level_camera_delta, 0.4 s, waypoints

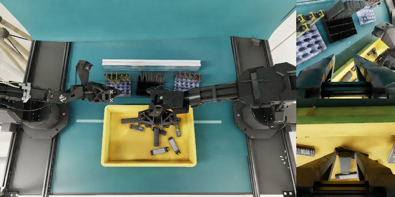R 46 780 107, -1 97 -26, 100 0 -2, 31. L -118 681 237, 76 57 31, 65 -64 -41, 31. Camera 806, 1 96 29, 100 -1 0

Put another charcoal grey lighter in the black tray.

R500500500500500500473 L500500500500500500501
